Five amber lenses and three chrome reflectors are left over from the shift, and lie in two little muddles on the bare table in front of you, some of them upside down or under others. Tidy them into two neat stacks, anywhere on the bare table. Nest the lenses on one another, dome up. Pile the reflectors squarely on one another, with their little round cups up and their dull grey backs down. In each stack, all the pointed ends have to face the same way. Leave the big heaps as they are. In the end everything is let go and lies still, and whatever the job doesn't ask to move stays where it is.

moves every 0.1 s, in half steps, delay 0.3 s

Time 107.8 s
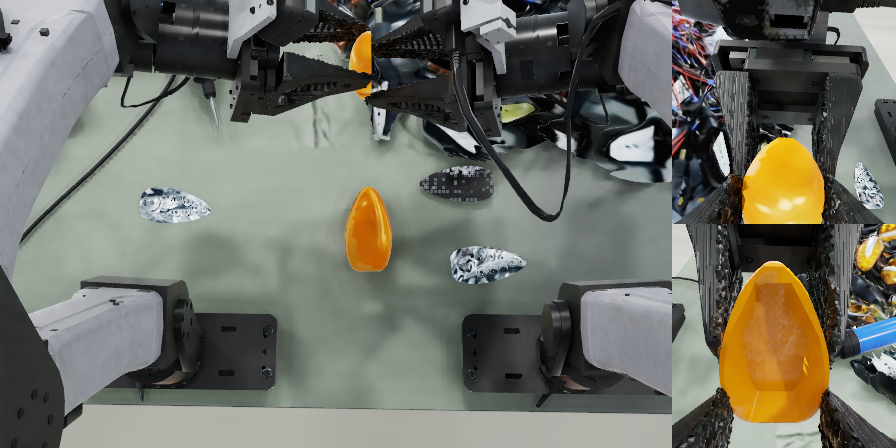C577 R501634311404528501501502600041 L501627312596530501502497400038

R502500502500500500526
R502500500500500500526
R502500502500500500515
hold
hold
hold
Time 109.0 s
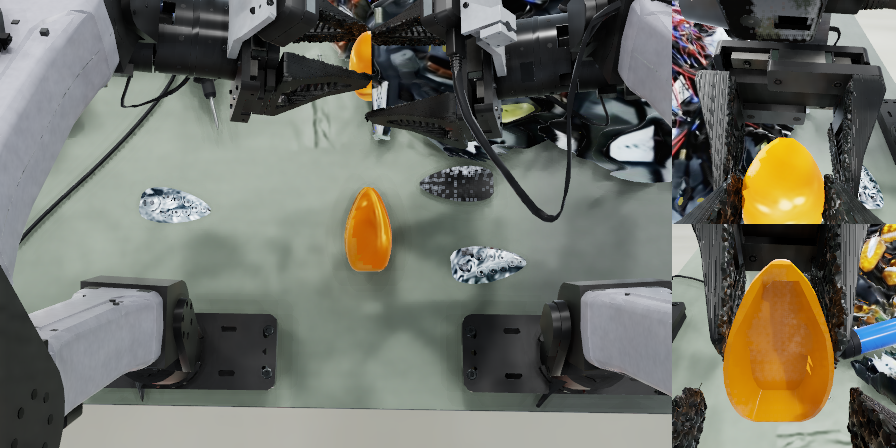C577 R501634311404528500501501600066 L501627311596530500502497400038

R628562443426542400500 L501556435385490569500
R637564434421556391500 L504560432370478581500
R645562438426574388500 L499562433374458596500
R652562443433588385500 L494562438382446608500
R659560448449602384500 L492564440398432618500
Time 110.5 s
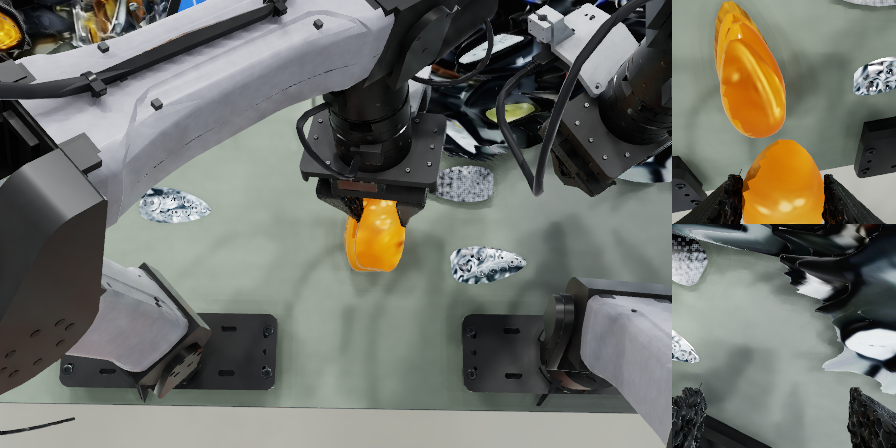C577 R550652300497600497583505556066 L504653286507594466599488489038

L485518507502496513500
L481518503500498512500
L481516503500500512500
L482514501500500510500
L486510500499500508500
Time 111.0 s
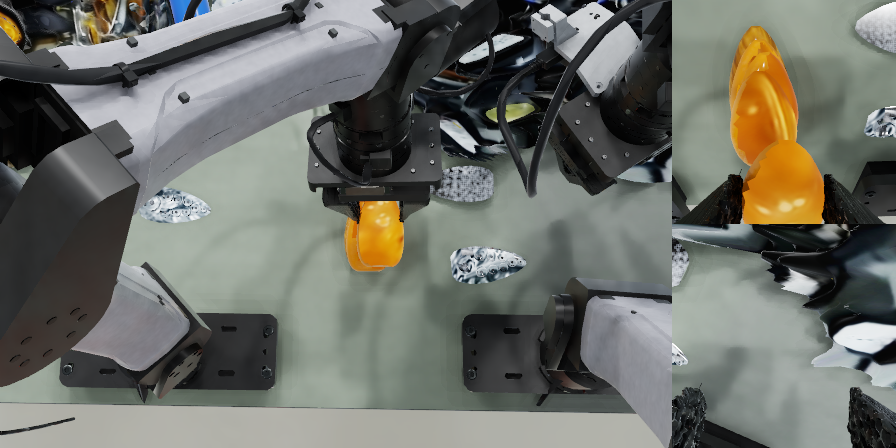C577 R551652300500600498584501554066 L503657288505595470600495500038

L492504499
L496502499
hold
hold
hold
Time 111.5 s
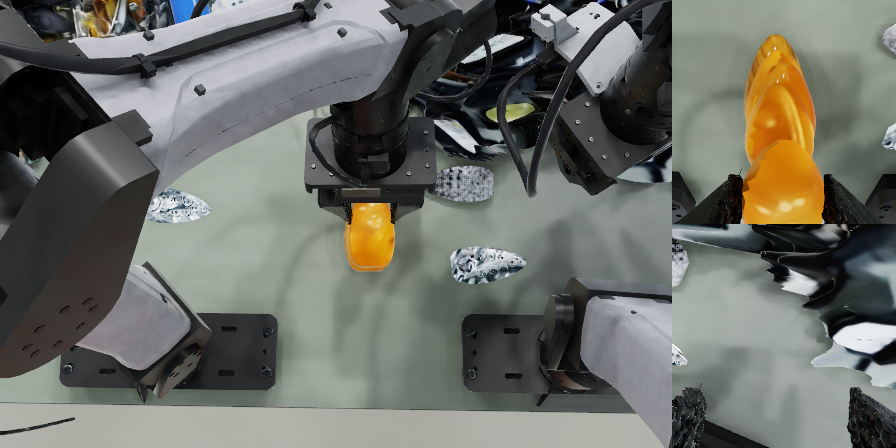C577 R551652300500600498584501554066 L502660288500595470600500500038

L496506501498496500500
L493514505496494497500
L493518503496494497500
L500520502
L508512503
L510508504
L510504504
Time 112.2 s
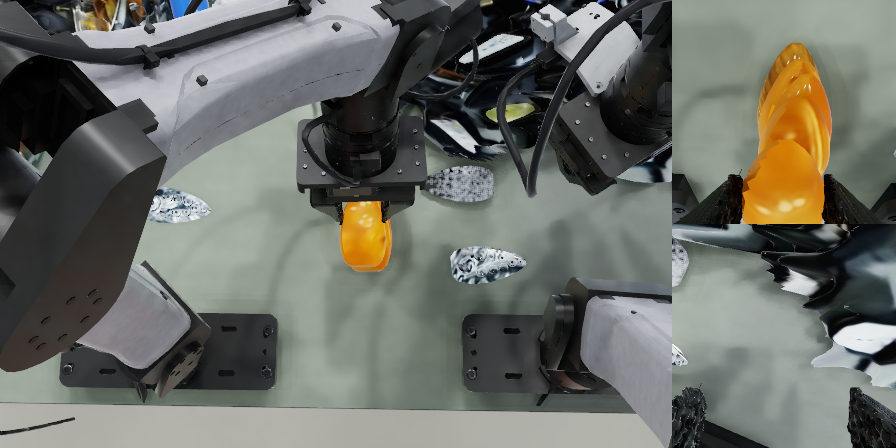C577 R551652300500600498584501554066 L500661289500595469600501503038

L508502501
L506502501
L506502501
L506508499
L504514499
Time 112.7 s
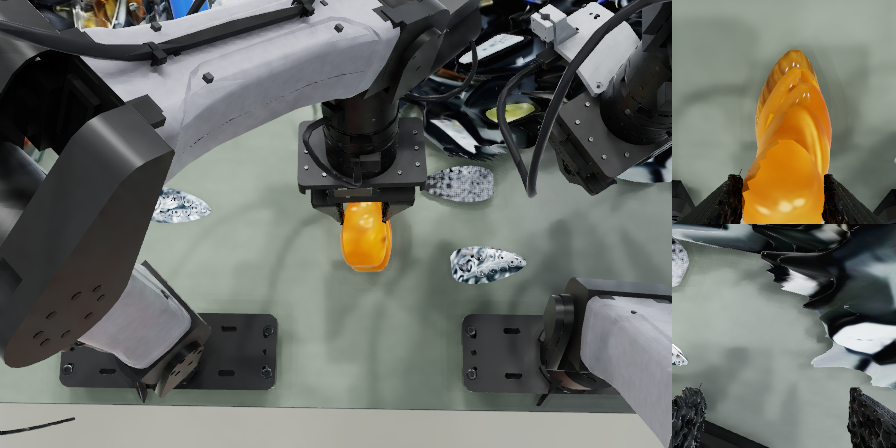C577 R551652300500600498584501554066 L500662289500595469600501503038

L504516499
L504516499
L506512501
L504512501
L502508498
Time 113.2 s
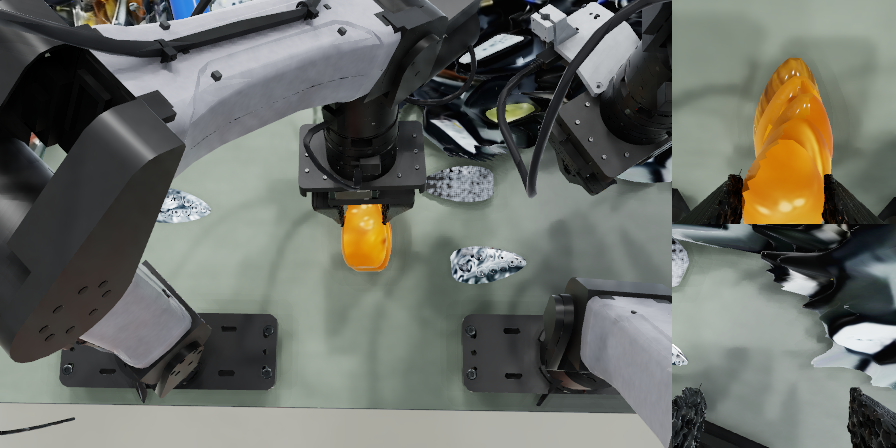C577 R551652300500600498584501554066 L500664289500595469600501503038

L501506496
L499506496
L499506496
L498506498
L498506498
L498504498
L498504498
L496504497498502502517
L496504497498502502517
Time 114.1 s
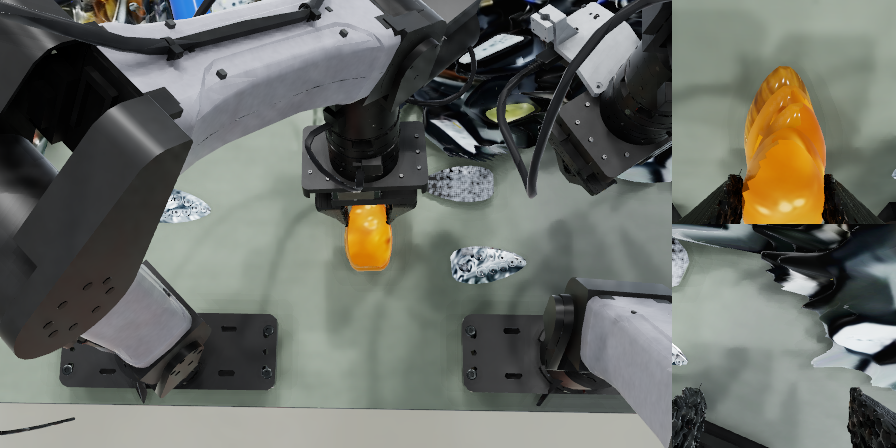C577 R551652300500600498584501554066 L501666289502595469600499503038

L498500500500502500510
L503494505
L505492505
L503492505
L503488505
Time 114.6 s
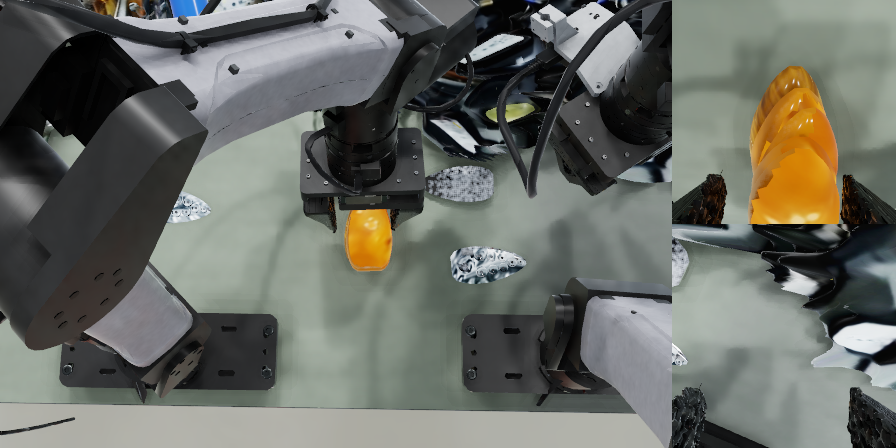C577 R551652300500600498584501554066 L500667288500594467600501503054

L503484505
L503466505
L503448505
L480436513508488499500
L455430517512478500500
R457506503501538492495 L402442526519456505500
R414510505501578484495 L363456527524442512500
R383514508510612479495 L340474523523432520500
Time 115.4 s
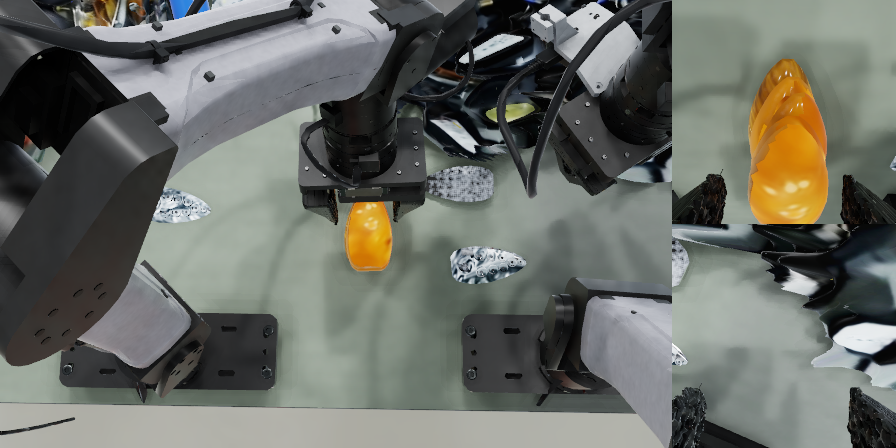C577 R551652300500600498584501554066 L500662290504595470600497505054

R382516514519642475495 L340482521522432524500
R374514525537662476495 L348484524520432526500
R353512538552674479495 L350484525520434528500
R344514544566674485495 L397490511512458522500
R342520548574676493495 L445496499505482517500
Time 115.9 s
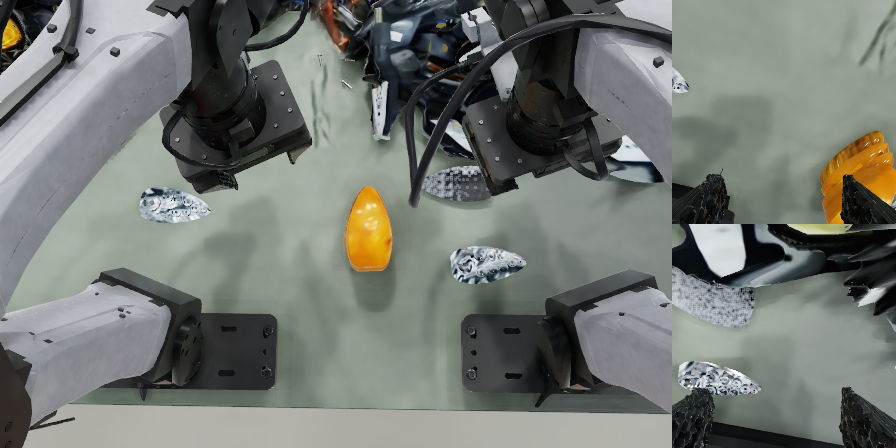C577 R535655298510599494596492528058 L474654299510599492589495545054

R373532545567650497495 L483500491498500510500
R403544542561624500495 L491500492499500506500
R434536539548594504495 L493500491
R465518539535564506495 L493500491
R486500536525540506495 L495498493
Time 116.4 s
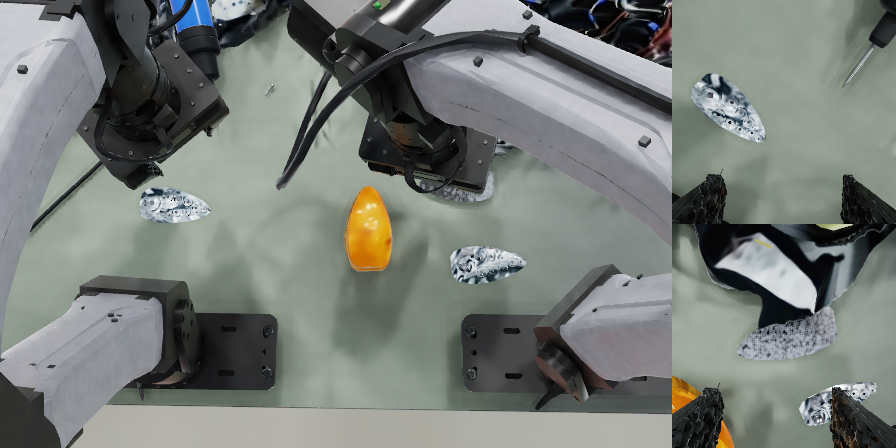C577 R517659299522597505592481465050 L459653302502600501576498565054

R493496529518526503495 L497498495
R496496524514518502495 L499498496
R496496522512512500495
R497496520508508501495
R496498513506504501495
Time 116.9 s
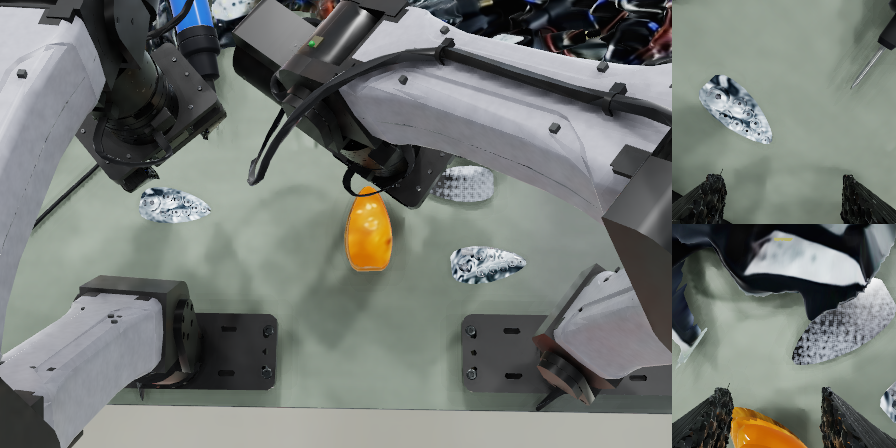C577 R511663301524596512578489438041 L458653302500600500576500565054

R496500510502502500495
R500502502500500498495
R500500500498498500495
R500500498498498500495
R500498498498498500495
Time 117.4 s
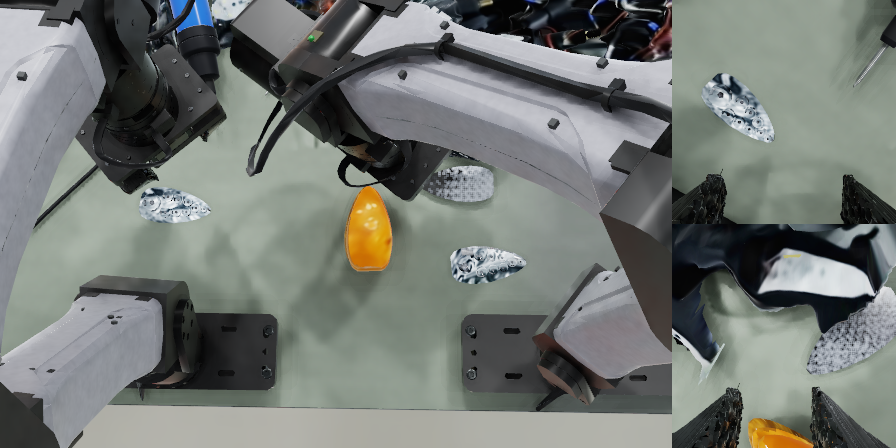C577 R510663304524596515575492434033 L458653301500600500576500565054

R500498498498498500495
R500500498498498500495
R501500496498498500495
R503500496498498500495
R501500496498498500495
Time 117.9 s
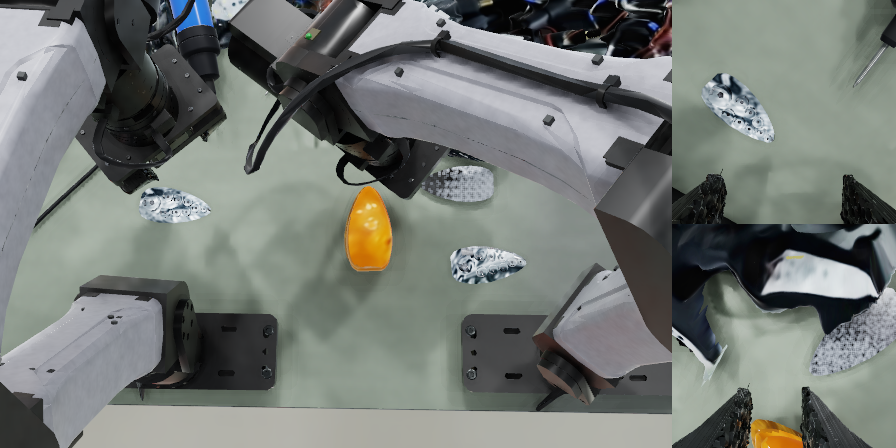C577 R510663304524596516574492434024 L458653301500600500576500565054

R501500496498498500495
R501500496498498500495
R503500496498500500495
R503500496498500500495
R503500496498500500495
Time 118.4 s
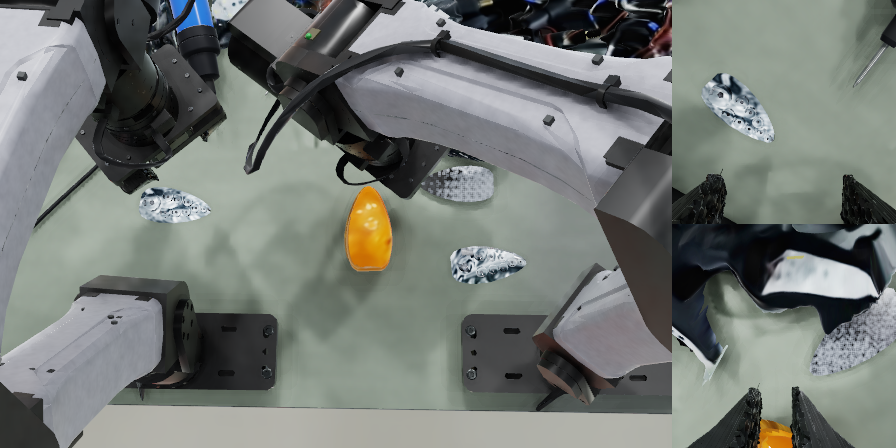C577 R510663304524596516574492434017 L458653301500600500576500565054

R501500496498500500495
R500500498500500500495
R500500498500500500495
R500500498
hold
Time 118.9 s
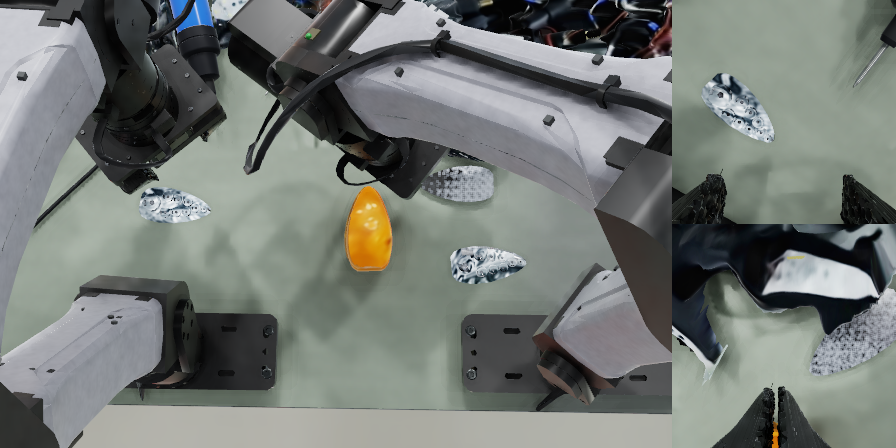C577 R510663304524596516575492434003 L458653301500600500576500565054

R508522501
R514544502498500500508
R517558505
R515564509
R504552511
R498542512503498505500
R497528506505496507500
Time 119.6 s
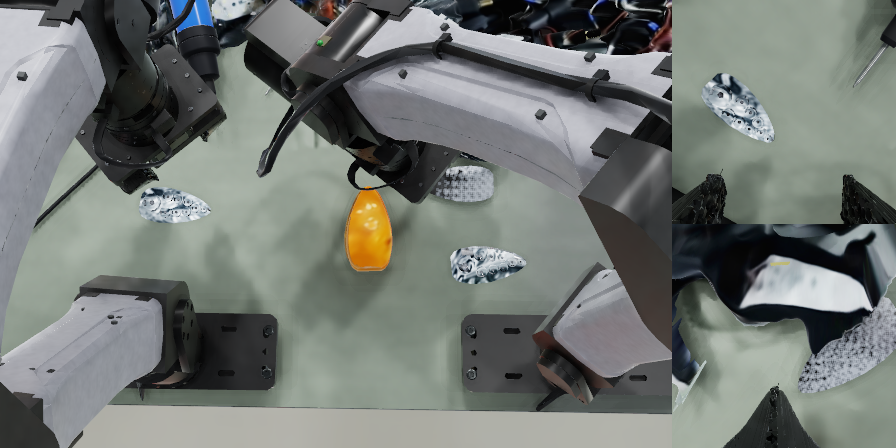C577 R513667304526596514574490434000 L458653301500600500576500565054

R500520498503494507500
R508514489501494506500
R506508489503492509500
R507502481505480519500
R509500473503470529500
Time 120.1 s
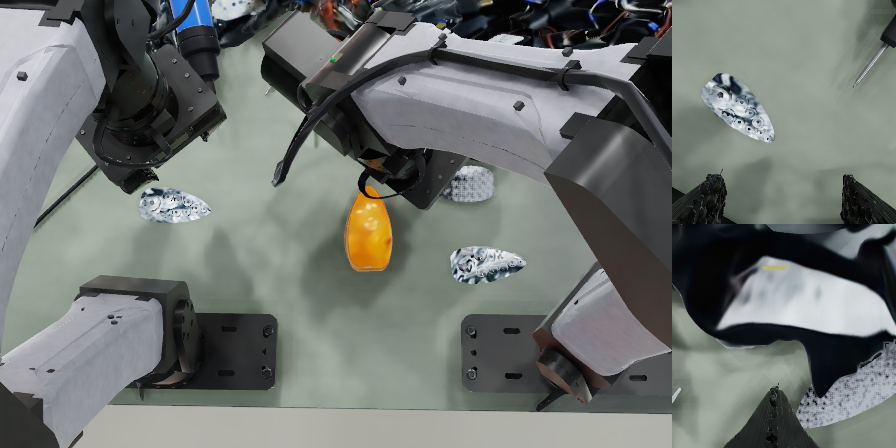C577 R515673303525596513575489435000 L458653301500600500576500565054

R508500467503460531500
R500502467503456527500
R492504474503462519500
R490504478502470513500
R486492487503482509500
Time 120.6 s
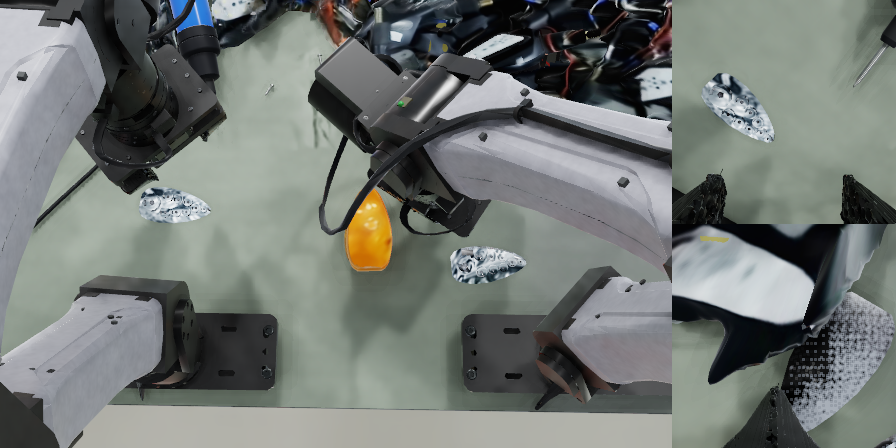C577 R520673297514598516584497446000 L458653301500600500576500565054

R483480491503488509500
R495460491508498501520
R508442487513504494520
R520444489520510487540
R538454494524520480533
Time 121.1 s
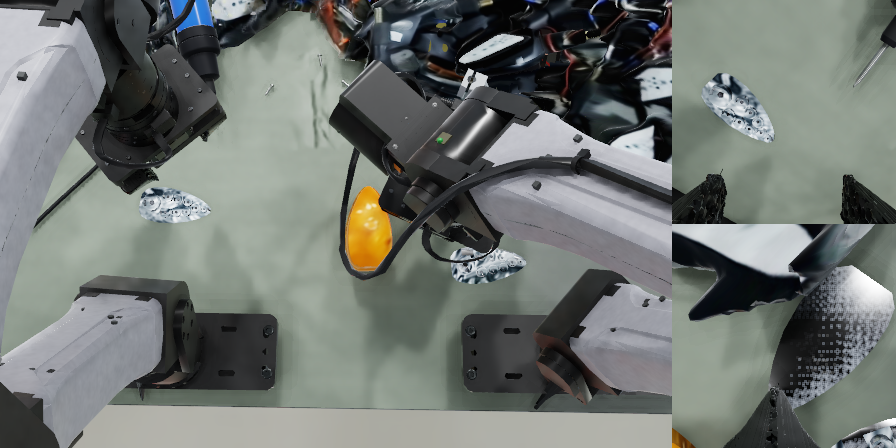C577 R520672293506598517591502458004 L458653301500600500576500565054

R538478501518520481518
R529490507514516488500
R514494511511512496500
R508494510511508498500
R507496509508506499500
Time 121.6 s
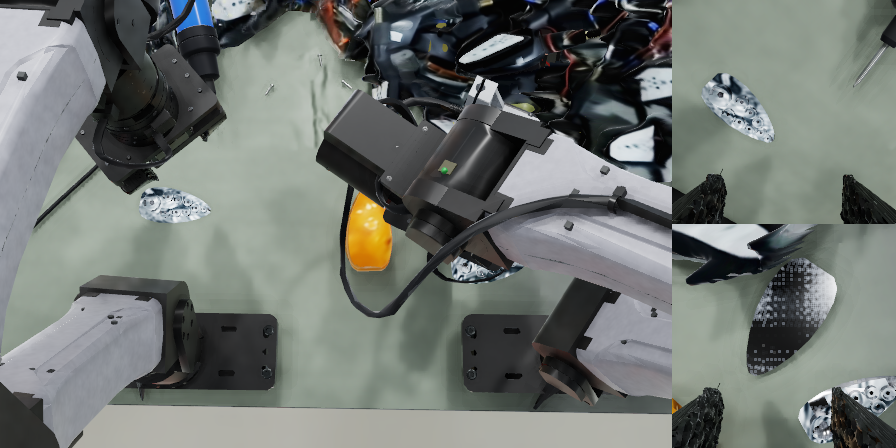C577 R522665290513596524590499456051 L458653301500600500576500565054

R505496507508506499500
R505496507508506499500
R505496507506504499500
R503496505506504499500
R502498502
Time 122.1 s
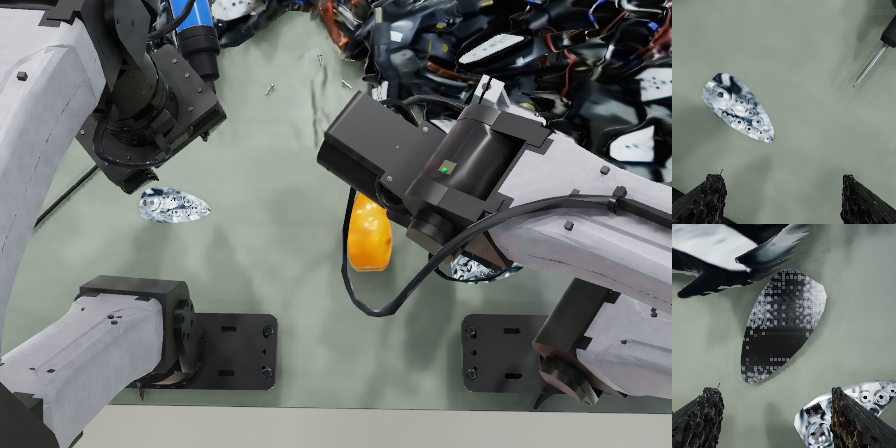C577 R523664291515596525589498454051 L458653301500600500576500565054

hold
hold
hold
hold
R498510502496530499500
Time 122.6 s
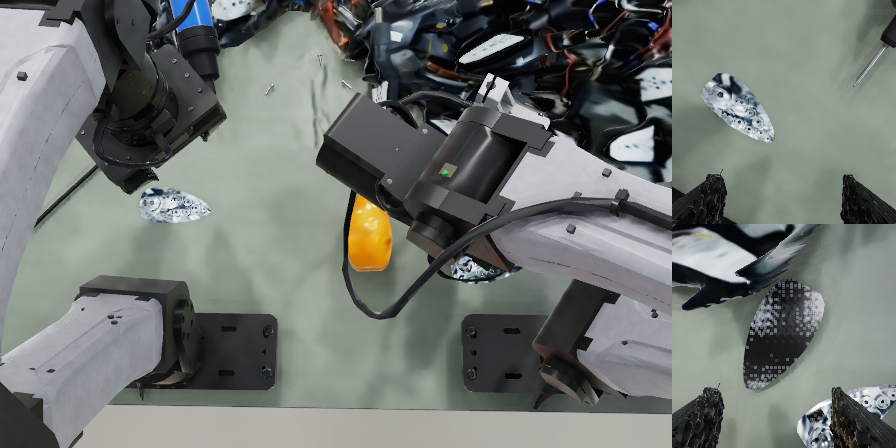C577 R523664292516595528588500452051 L458653301500600500576500565054

R493520503496562501500
R493528505494566501500
R488526508497560506500
R488520510500540510500
R484520511502524511500
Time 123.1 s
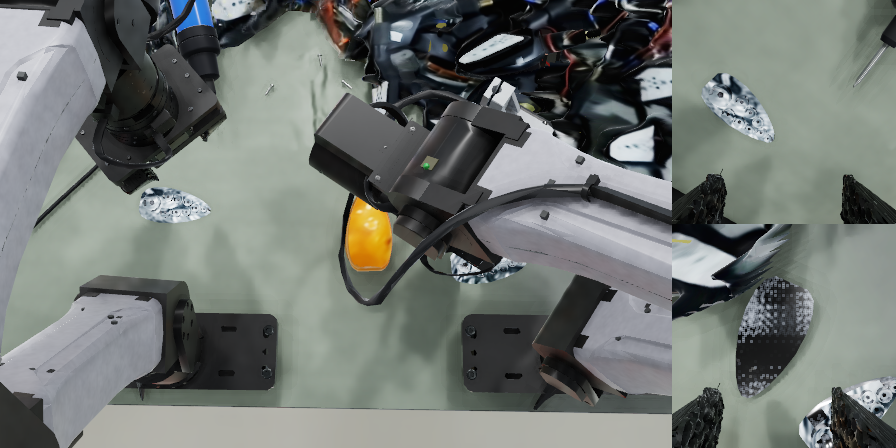C577 R524666291522594524580496440051 L458653301500600500576500565054

R480522513500512510500
R484526509498508510500
R490528508497506508500
R493528505497504508500
R493526503495502505500
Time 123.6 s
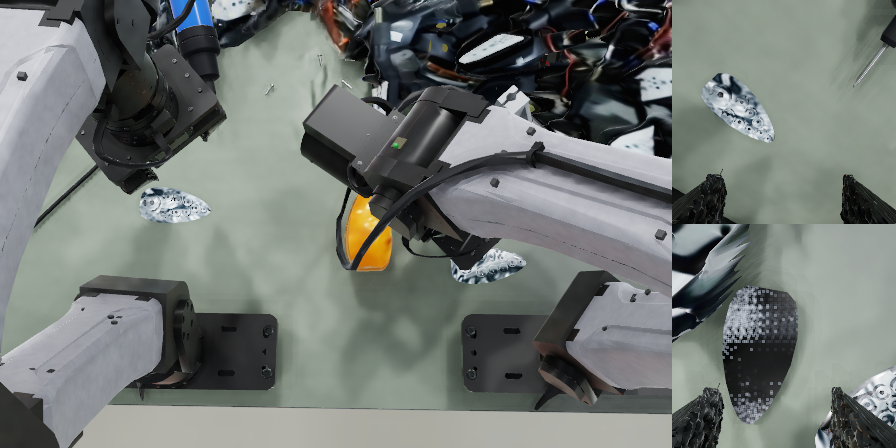C577 R525669293527594521567497426051 L458653301500600500576500565054

R492522501495500505500
R494518499495496505500
R499516496495490505500
R507514493495480503500
R509510493495472505500
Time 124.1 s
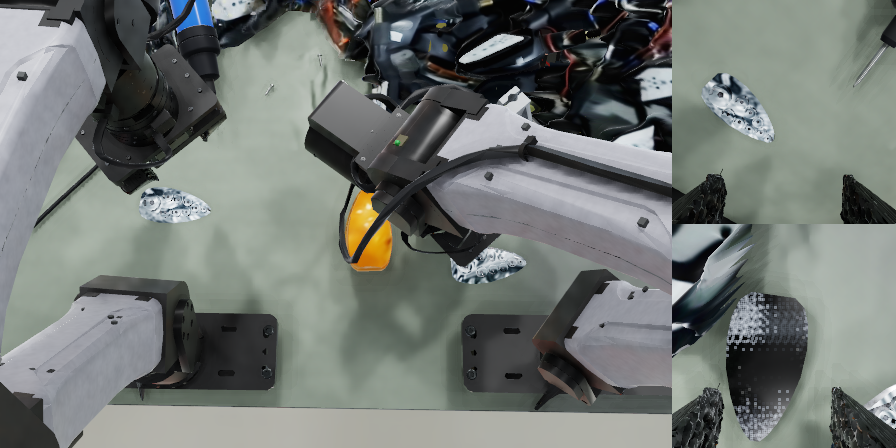C577 R525671294526594521565499424051 L458653301500600500576500565054

R511506496497468506500
R511506498497464506500
R504506499497472506500
R498506502497480504500
R489506504497488504500
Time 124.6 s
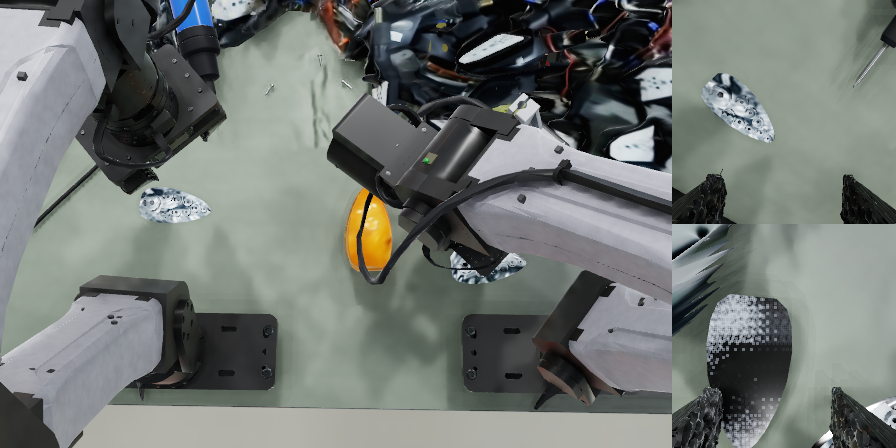C577 R528672292524594522572498430051 L458653301500600500576500565054

R489508504497492504500
R489508504497494504500
R489508504497494504500
R491506503497496504500
R494506499
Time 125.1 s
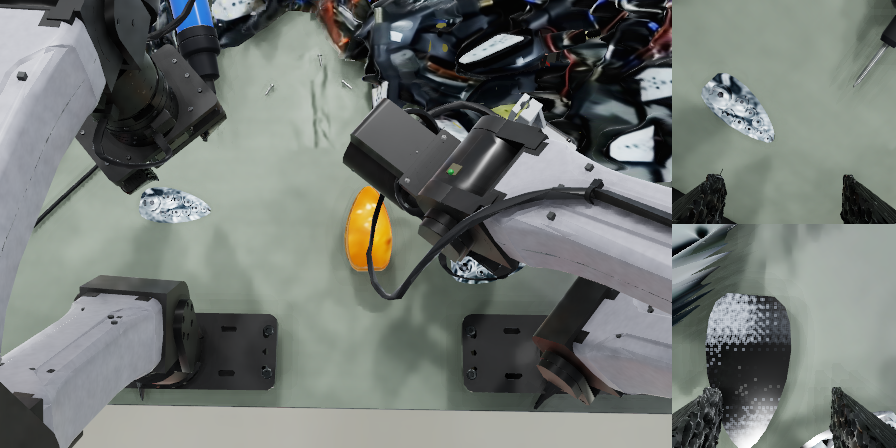C577 R530672291522595524578498438051 L458653301500600500576500565054

R496504497
R498504498
hold
hold
hold
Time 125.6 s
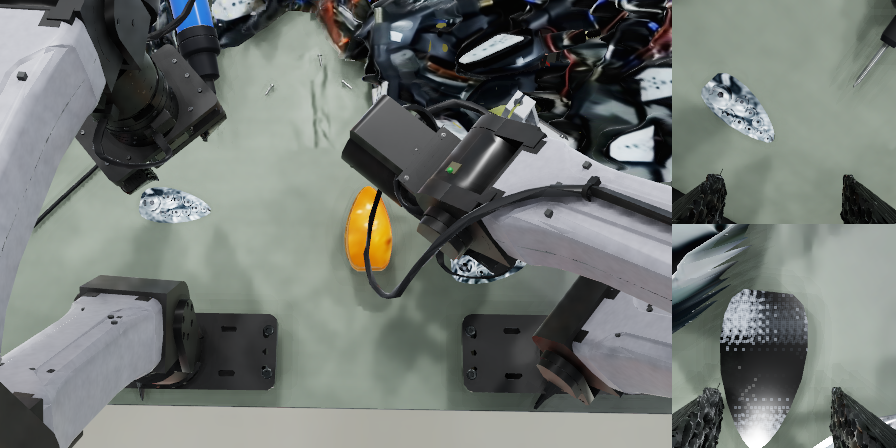C577 R528673292520595524580499440051 L458653301500600500576500565054

hold
R501500504497506504500
R500500510495512507500
R498500512493514507500
R492498513494512509500
R488496512497506508495
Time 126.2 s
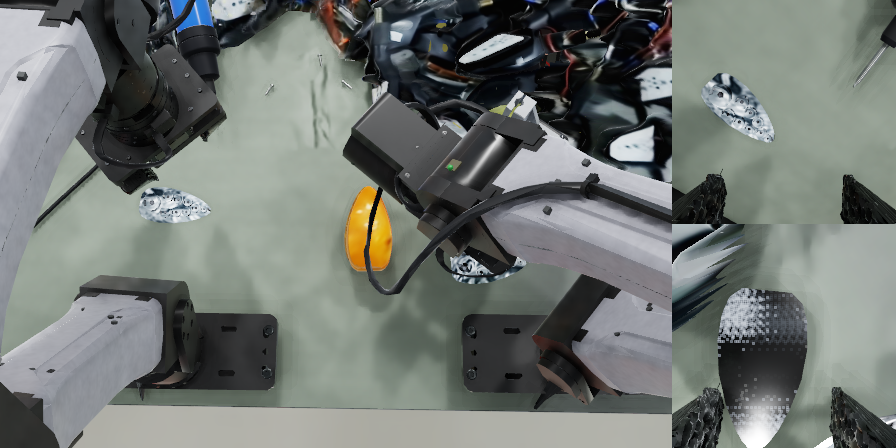C577 R529673292519596522578499438051 L458653301500600500576500565054

R488496508499502506495
R490496508500500502495
R493496507500500502495
R493496505500500502495
R493496503500498502495
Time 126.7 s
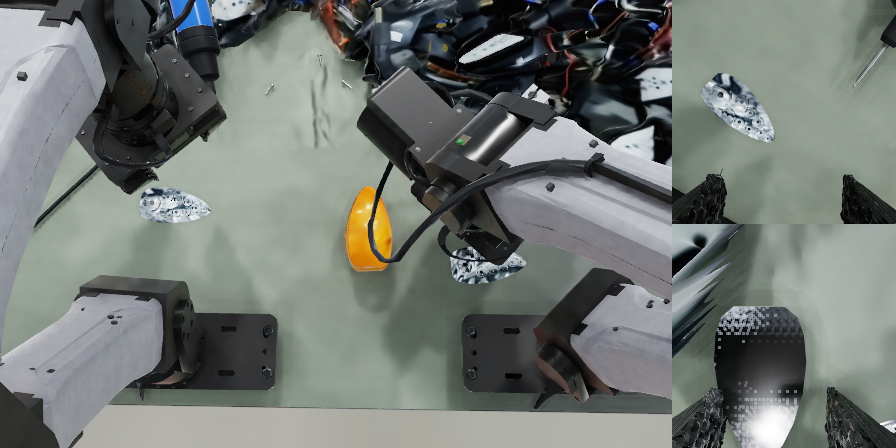C577 R529674293517597518574499433046 L458653301500600500576500565054

R495496503500498500495
R496496501500500500495
R498496502500500500495
R498496502500500500495
R498496502500500500495
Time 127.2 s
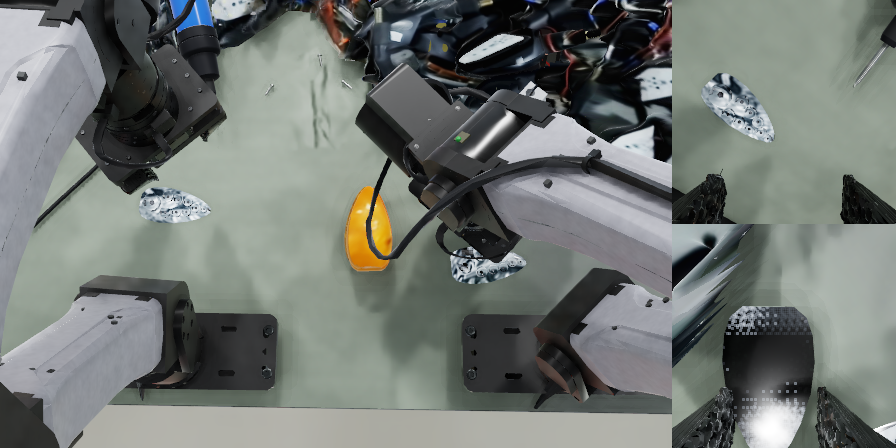C577 R528674294517597518574500433038 L458653301500600500576500565054

R500496500500500500495
R502498498500500500495
R503500496500500500495
R502500498500500500495
R502498498500500500495
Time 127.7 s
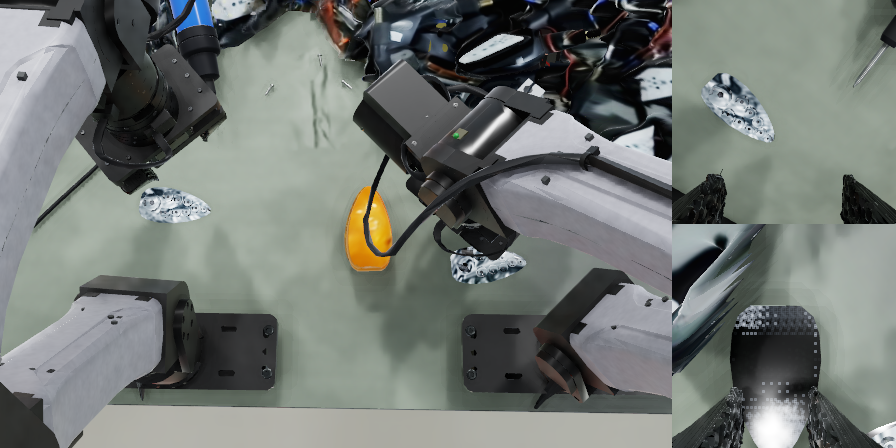C577 R528674294516597518574500433031 L458653301500600500576500565054

R503492496500500500508
R503486494
R501476492
R499470492
R499470492
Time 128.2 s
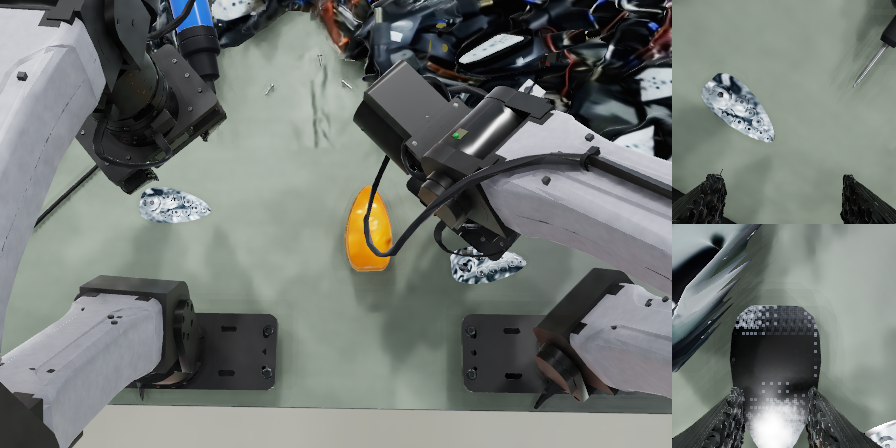C577 R528673294517597518574500433030 L458653301500600500576500565054

R500476490
R501484492
R501490494
R500494498
R498494500
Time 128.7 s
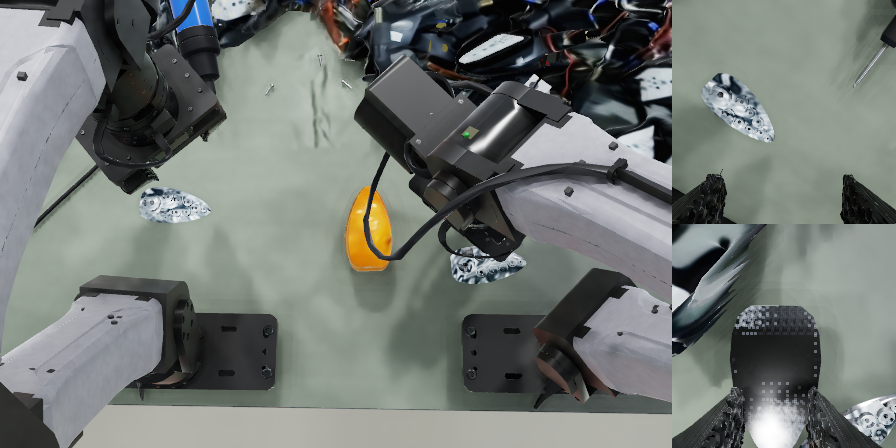C577 R528669293516597518575500434030 L458653301500600500576500565054

R496494501
R496494501
R496496501
hold
hold
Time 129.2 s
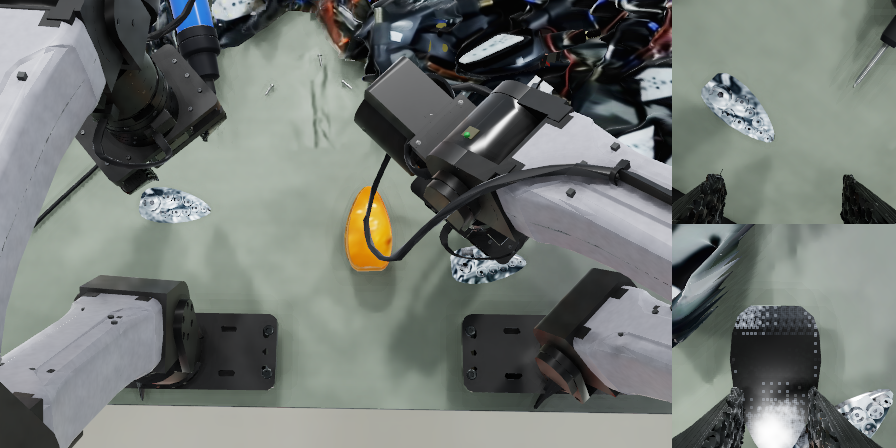C577 R528668292517597517575499434030 L458653301500600500576500565054

hold
hold
R495468505495506507500 L517492505495538481500
R488438508489512516500 L537482508492578462500
R464412522469536551500 L553474513496608442500
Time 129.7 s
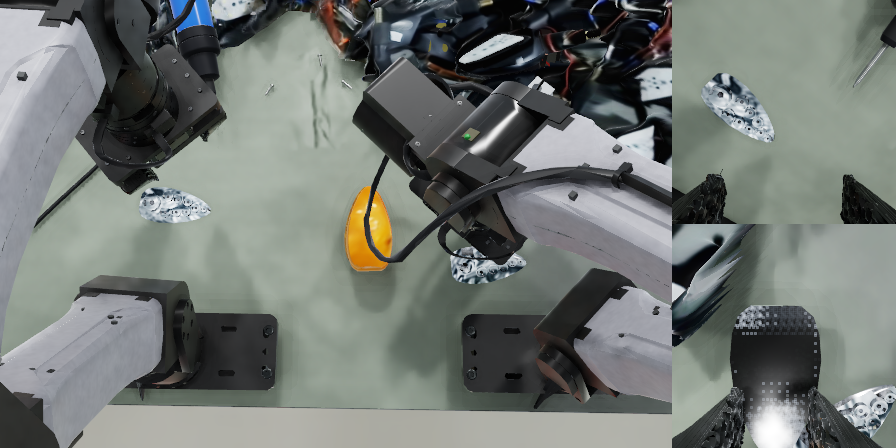C577 R528668292516597518574500432030 L458653301500600500576500565054

R449408526448552580500 L561470512504624432500
R433412521435556605500 L568468506517630424500
R413418511433548618500 L573464502527632415500
R395414508438542633500 L574460505544626412500
R387400517447544643500 L576456507555620406500
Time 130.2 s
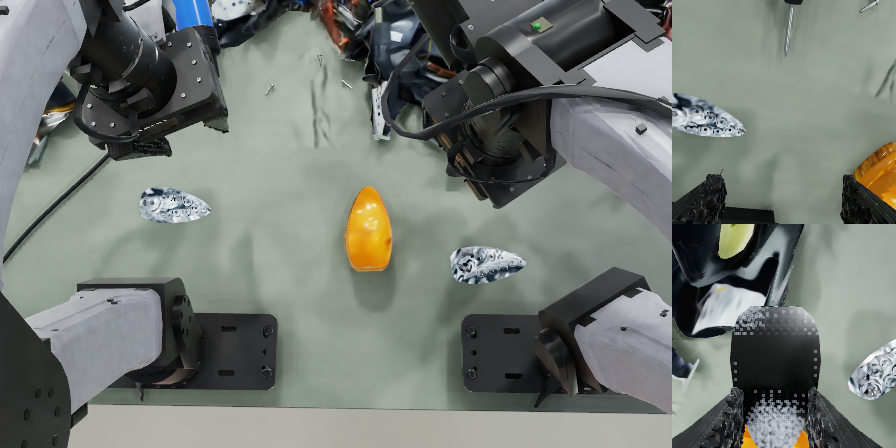C577 R524653301493599508551511415030 L464650305523597493595480525054

R383382531459542653500 L578452507571610405500
R385368543469542659500 L578450509582600402500
R415400534480530618500 L577446513596586403500
R451430524491516578500 L577446513602574402500
R476442520502506545500 L579446514616560404500
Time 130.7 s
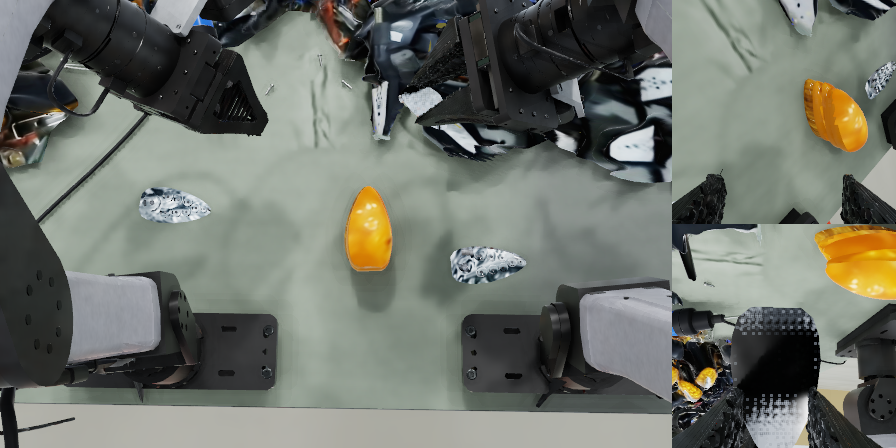C577 R509637307425566495510504401030 L476646307559579486565442450054

R488462512505502529500 L581446512624546406500
R493478507504500521500 L575450515605528423500
R495484505505500517500 L570450518581514443500
R497490504506500513500 L548456518553506462500
R500494502503500509500 L526464513533500473500
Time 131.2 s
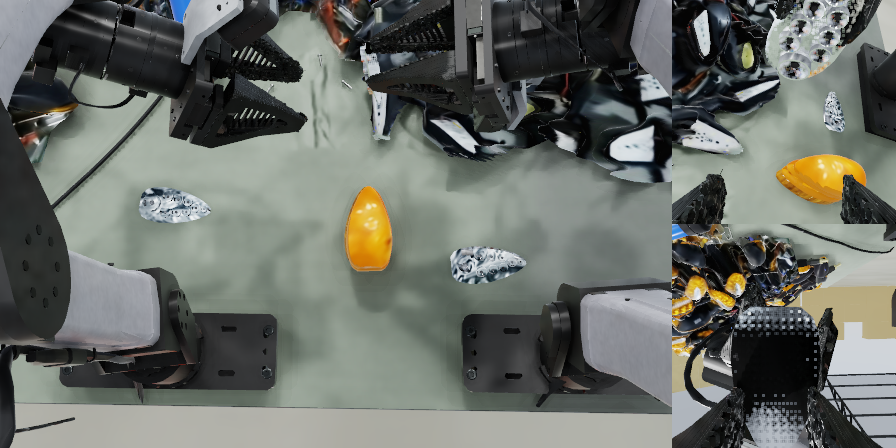C577 R501628310406535500499497400030 L489640309588546492507470405054

R500496500503500505500 L510476512516496480500
L505486505505496485500
L504488499502498488500
L505488497500498490500
L503490496499498492500
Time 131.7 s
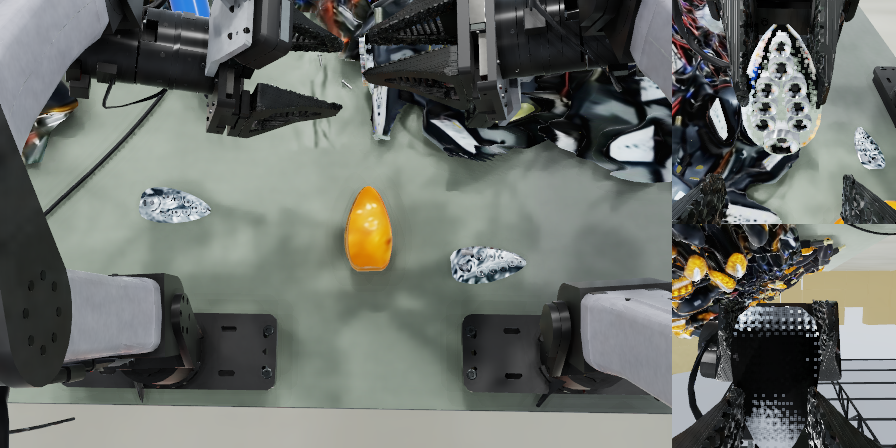C577 R500627310404529501499498400030 L495636311594533498498499400054

L501494496499498494500
L500494498
hold
hold
hold
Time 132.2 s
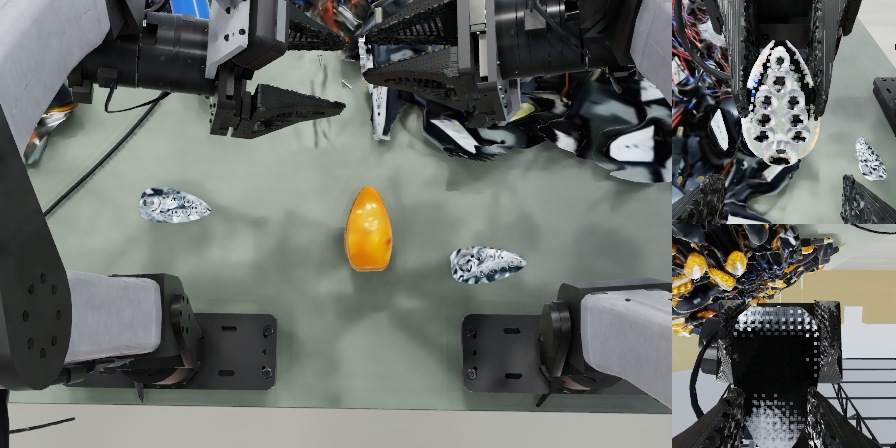C577 R500627310404528501499499400030 L496634311596528498499499400054

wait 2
L510504502
L520504501
L528504503
L532504505498500502500
L525504510
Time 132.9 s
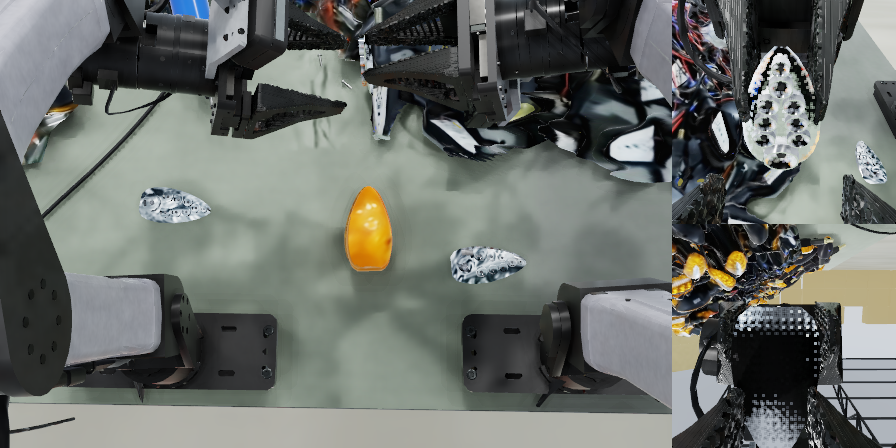C577 R500627310404528501499499400030 L497634311596528499499499400054

L518504513
L510502512500498500495
L505502509502500500495
L503502507504500503495
L503502505504500503495
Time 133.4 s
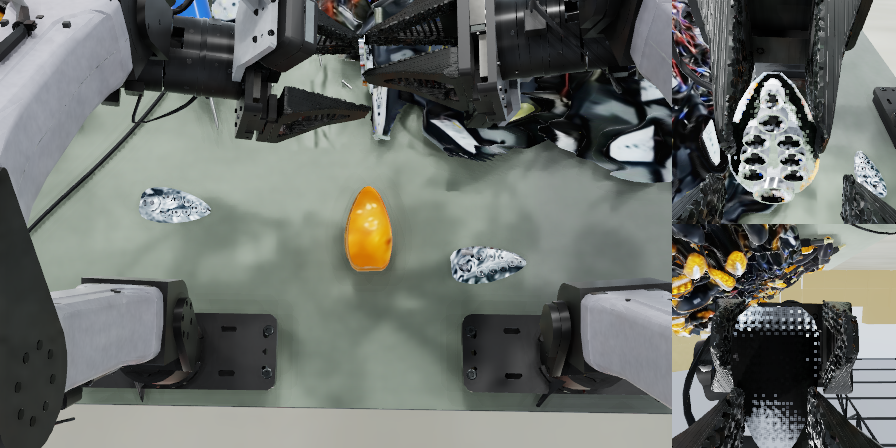C577 R500627310404528501499499400030 L501635311596528498499497400054

L503502505504500503495
L502502502504502503495
L500504500502502502495
L500504502502500502495
L500504502502500502495
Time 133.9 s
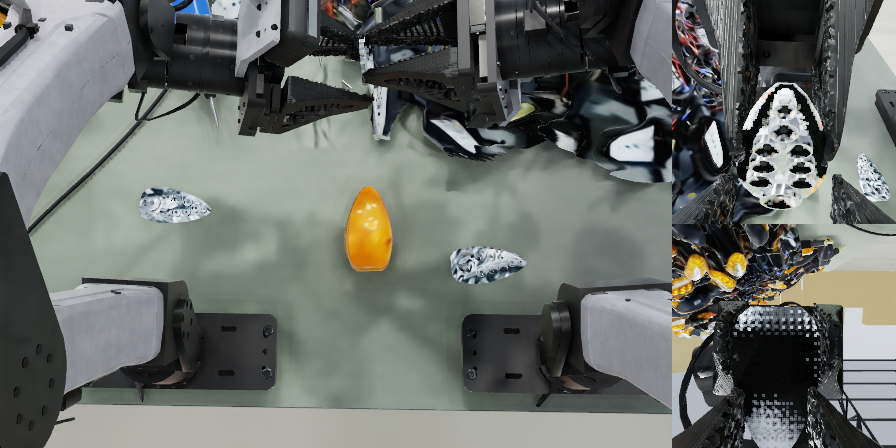C577 R500627310404529501499499400030 L502634311596527499500497400044

L500504502502500502495
L500504502502500502495
L500502500500500500495
L500502500500500500495
L500502500500500500495
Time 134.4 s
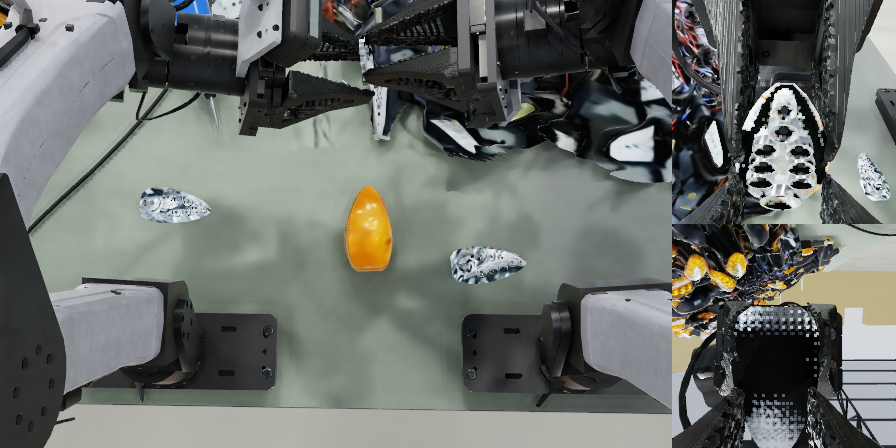C577 R500627310404529501499499400030 L502634311596528499499497400035

L500502500500500500495
L500502500500500500495
L500502500500500500508
hold
hold
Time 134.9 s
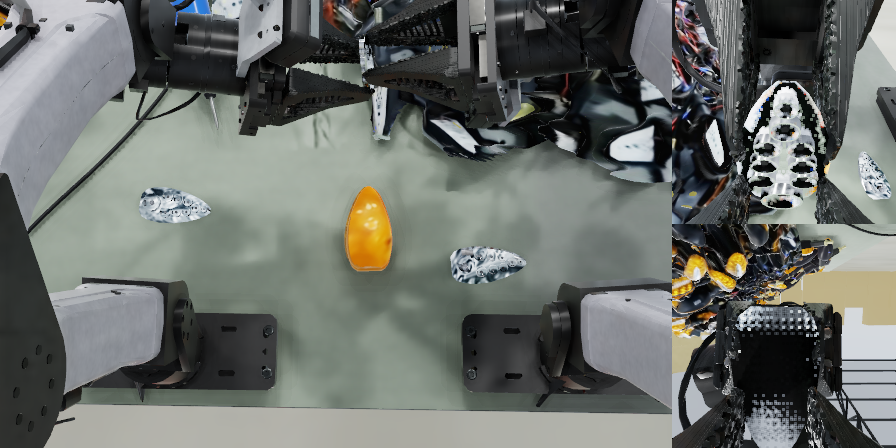C577 R500627310404529501499499400030 L502635311596528499500497400032

hold
R500500500500500500526
R500500500500500500526
R500500500500500500514
hold
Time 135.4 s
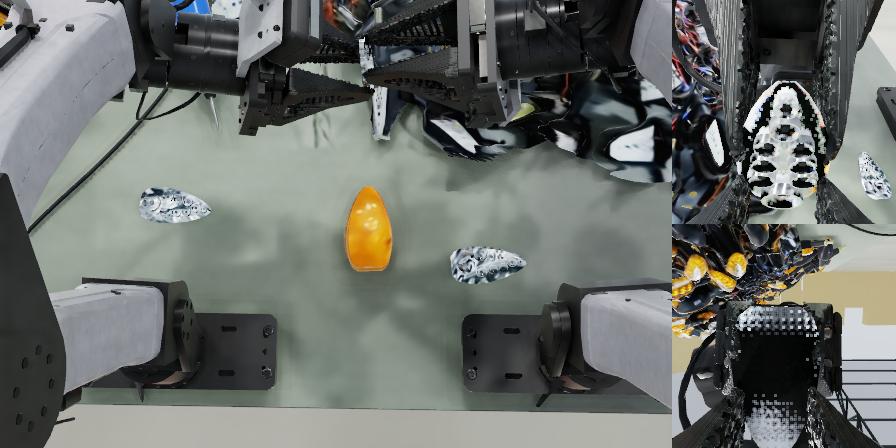C577 R501627310404529501499499400035 L502635311596528499500497400032

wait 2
R504498501 L496498499
R506498501 L494498499
R522478502500500514500 L469504501500500514500
R536460502501498529500 L445510501497500528500
R537476488531472511500 L411528487491510563500
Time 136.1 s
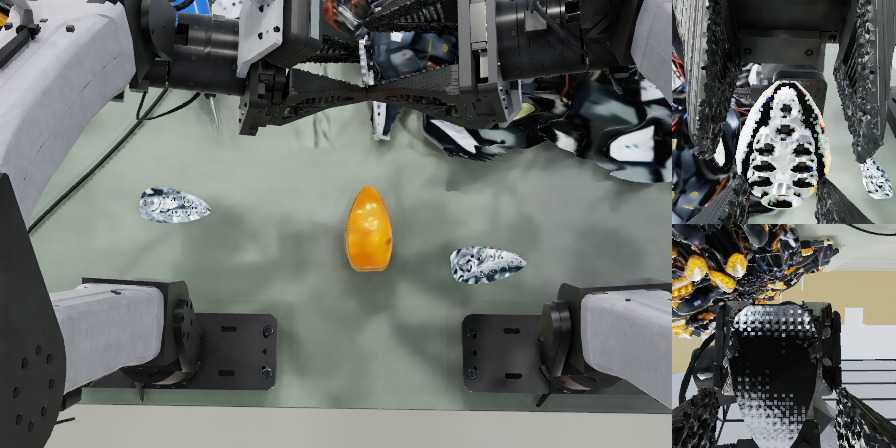C577 R501627310404529501499498400055 L502635311596528499499499400032

R526500464561446488500 L391542463486522595500
R519518438588422473500 L377558438482528619500
R522536431600408462500 L365568424477526632500
R524550431598398462500 L351570420486520640500
R527558436596394462500 L344560426498518644500
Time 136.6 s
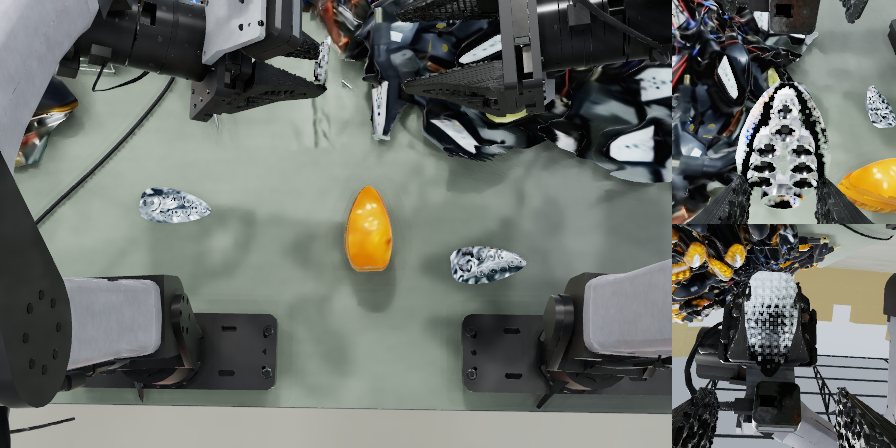C577 R508627310404528496508513401055 L490640313583556498497499400032

R532560443593390465500 L335556435512510644500
R535558447595388470500 L328564436520502645500
R538554454594384474500 L343560455527498628500
R539556460595382476500 L365550483536496608500
R541562464589378479500 L405540510536492573500
